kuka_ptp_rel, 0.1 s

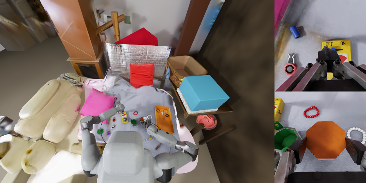R joints -27 39 -42 107 75 -19 36, 521 -116 103, 67 24 -70, 33 -94 0, 70. L joints -4 -60 57 -71 -132 17 -63, 626 187 79, 32 12 -94, 35 -94 0, 0. Camera -60 -49 1330, 65 2 -76, 5 -100 2

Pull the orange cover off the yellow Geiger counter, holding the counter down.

R: PTP_REL {A1 -0.59, A2 0.05, A3 -0.54, A4 -2.09, A5 -1.03, A6 1.39, A7 -1.65}
R: GRIP(29.4)
L: PTP_REL {A1 0.00, A2 0.00, A3 0.00, A4 0.00, A5 -0.02, A6 -0.01, A7 -0.05}
